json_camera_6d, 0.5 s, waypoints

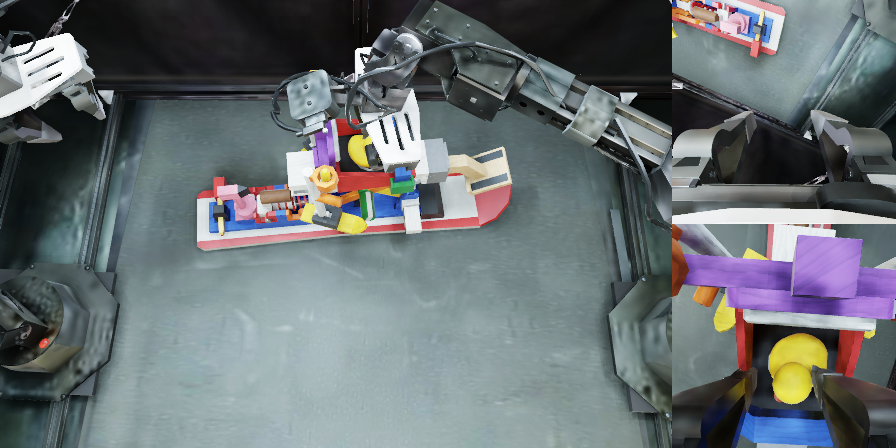R 46 -95 712, -17 38 91, -18 -92 35, 37. L -308 -119 658, 16 15 98, -91 40 9, 52. Camera 849, -4 -35 -94
{"right": {"position": [0.046, -0.095, 0.712], "rotation": [-0.970, 0.106, -0.220, -0.179, -0.920, 0.350], "gripper": 0.037}, "left": {"position": [-0.308, -0.119, 0.658], "rotation": [0.373, 0.906, -0.203, -0.914, 0.396, 0.087], "gripper": 0.052}}

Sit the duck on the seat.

{"right": {"position": [0.044, -0.118, 0.663], "rotation": [-0.971, 0.093, -0.220, -0.167, -0.924, 0.345], "gripper": 0.037}, "left": {"position": [-0.308, -0.119, 0.658], "rotation": [0.374, 0.905, -0.203, -0.914, 0.397, 0.087], "gripper": 0.053}}
